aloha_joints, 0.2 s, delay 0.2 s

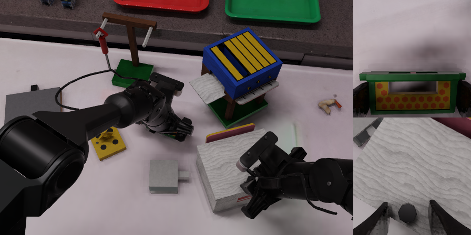R joints 27 83 -42 25 29 -43, 260 -103 111, 30 40 -87, 79 -61 0, 39. L joints -28 122 -78 4 30 -13, 415 89 15, 32 -10 -94, -30 -95 0, 85. Camera 2 15 752, 51 6 -86, 11 -99 0
[-0.485, 2.121, -1.367, 0.069, 0.522, -0.230, 0.85, 0.478, 1.440, -0.740, 0.439, 0.508, -0.751, 0.39]

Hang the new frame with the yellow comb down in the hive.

[-0.484, 2.102, -1.376, 0.065, 0.549, -0.225, 0.44, 0.467, 1.399, -0.743, 0.433, 0.550, -0.754, 0.40]
